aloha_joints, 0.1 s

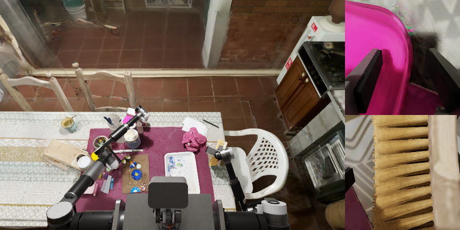R joints 115 -79 -107 -106 -2 105 41, 481 -323 57, 44 -22 -87, -45 -89 -1, 82. L joints -143 -97 143 -36 -15 69 -29, 779 258 30, 36 17 -92, -16 -96 -24, 33. Camera -85 -9 1349, 56 0 -83, 0 -100 0
[-2.488, -1.687, 2.487, -0.631, -0.257, 1.213, -0.501, 0.41, 2.004, -1.383, -1.876, -1.847, -0.041, 1.825, 0.720, 1.00]

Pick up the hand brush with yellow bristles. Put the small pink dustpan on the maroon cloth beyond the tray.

[-2.487, -1.690, 2.491, -0.629, -0.252, 1.203, -0.501, 0.40, 1.999, -1.382, -1.880, -1.844, -0.045, 1.816, 0.723, 0.99]
